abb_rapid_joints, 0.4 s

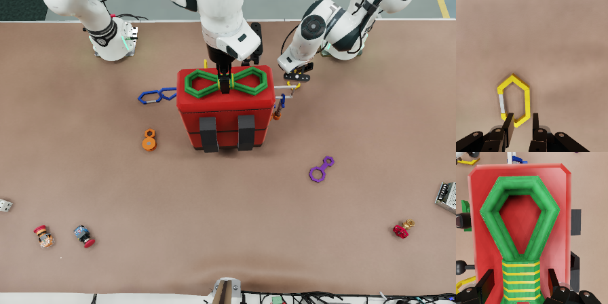R joints 65 21 -17 -77 6 98 -44, 411 6 376, 1 2 -100, 100 5 1, 70. L joints -62 -9 11 -163 -12 143 -32, 171 273 86, -26 4 -97, -14 -99 0, 27. Camera 863 31 1039, -33 -2 -94, -1 100 -2
T_ROB_R: MoveAbsJ [65.5,21.2,-17.1,-76.6,5.5,97.8,-43.8], vmax, fine, tool0;
T_ROB_R: g_MoveTo 69.6;
T_ROB_L: MoveAbsJ [-62.2,-9.1,11.4,-163.1,-12.0,142.6,-32.3], vmax, fine, tool0;
T_ROB_L: g_MoveTo 26.7;

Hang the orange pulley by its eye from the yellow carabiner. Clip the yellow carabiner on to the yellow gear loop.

T_ROB_R: MoveAbsJ [64.4,21.0,-18.2,-68.7,6.0,89.2,-44.9], vmax, fine, tool0;
T_ROB_R: g_MoveTo 83.8;
T_ROB_L: g_MoveTo 26.9;
